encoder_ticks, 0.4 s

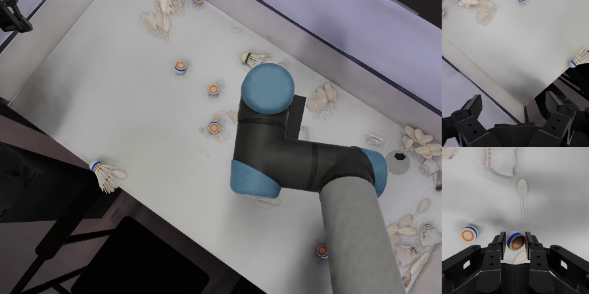R joints -153 -68 109 -132 -90 95, 430 -20 58, 0 0 -100, -92 -38 -1, 26. L joints -205 -116 116 -89 -90 17, 329 391 306, -1 1 -100, -67 -74 0, 85. Camera 244 -69 865, 14 10 -99, 58 -81 0
311,1276,3291,552,1026,3131,26,-284,727,3366,1038,1026,2245,85

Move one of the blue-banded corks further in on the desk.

313,1282,3290,546,1026,3140,0,-284,727,3366,1038,1026,2245,85
